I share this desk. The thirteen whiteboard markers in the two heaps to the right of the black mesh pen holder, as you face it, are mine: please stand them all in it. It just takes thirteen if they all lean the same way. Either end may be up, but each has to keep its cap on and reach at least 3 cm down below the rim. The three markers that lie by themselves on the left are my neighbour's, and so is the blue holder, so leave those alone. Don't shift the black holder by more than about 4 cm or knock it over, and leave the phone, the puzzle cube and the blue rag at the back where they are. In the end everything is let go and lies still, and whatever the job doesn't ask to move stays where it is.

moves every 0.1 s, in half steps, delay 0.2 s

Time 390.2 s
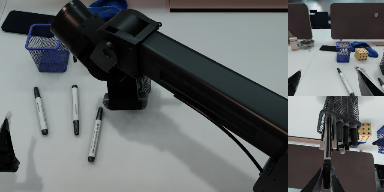C558 R492627355509570571400509504014 L425631319504499600600498496088

R503548497
R505546496
R501542494495498504490
R498540491488498502490
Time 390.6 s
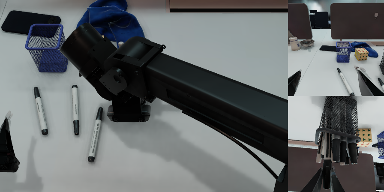C558 R492633355507567574400506504015 L425631319504499600600498496088

R498540488484496500490
R498540488484496500490
R497540487484496500490
R497540487484496500490
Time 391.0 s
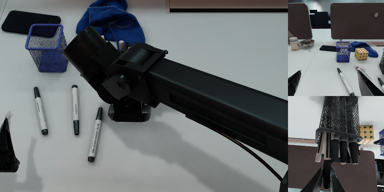C558 R493634355507564576400505505015 L425631319504499600600498496088

R498540488484496500490
R497536487486494499490
R497536487486494499490
R497536487486494499490
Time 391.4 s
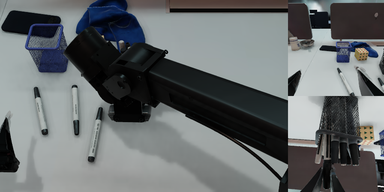C558 R493634355507565576400505505015 L425631319504499600600498496088

R496536485486494499490
R497536484483494498490
R497536484483494498490
R497536484483494498490
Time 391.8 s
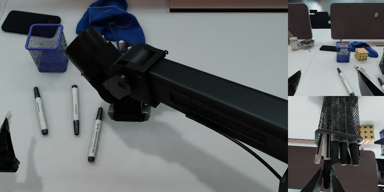C558 R493634356507564576400504506015 L425631319504499600600498496088

R495536484486494499490
R495536484486494499490
R496536485486494499514
R499536486483494498509
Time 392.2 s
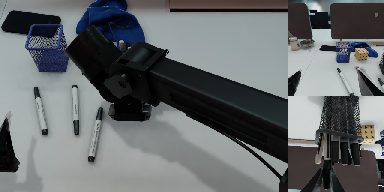C558 R493634356507564576400504506015 L425631319504499600600498496088

R497534484485494497506
R497526487489496499500
R497524487489496499500
R497526487489496499500
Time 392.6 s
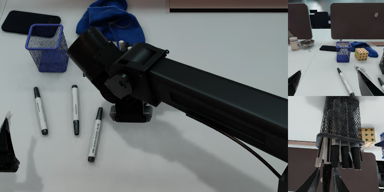C558 R494636356507566575400505506024 L425631319504499600600498496088

R496492483489496499500
R495456478489496499500
R492424442492496499536
R489408414496498501536
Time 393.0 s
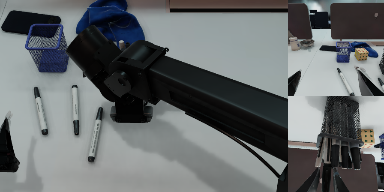C558 R493633354507569572400507504024 L425631319504499600600498496088

R494418410497500500523
R500432428498502501505
R508464462
R509486485
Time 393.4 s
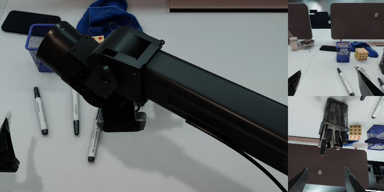C558 R490619341505569572400506501059 L425631319504499600600498496088

R507496497
R504496499
R503496497
R503496497
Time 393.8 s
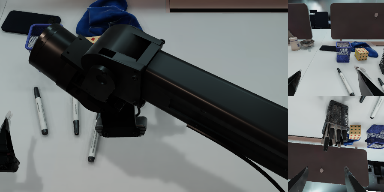C558 R491616338506570571400507502059 L425631319504499600600498496088

R503496497
R503496497
R503496497
R503496497
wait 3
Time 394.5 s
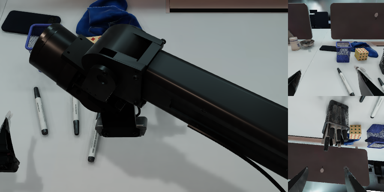C558 R491616338506570571400506503059 L425631319504499600600498496088

hold
hold
hold
hold
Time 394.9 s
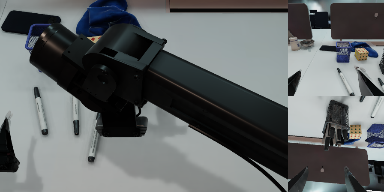C558 R491616338506570571400506503059 L425631319504499600600498496088

hold
hold
hold
hold
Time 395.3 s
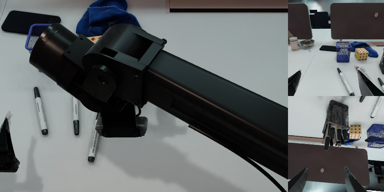C558 R491616338506570571400506503059 L425631319504499600600498496088

hold
hold
hold
hold
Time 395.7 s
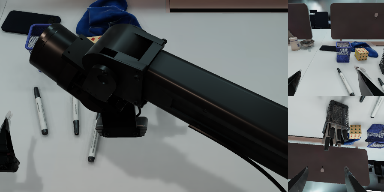C558 R491616338506570571400506503059 L425631319504499600600498496088

done
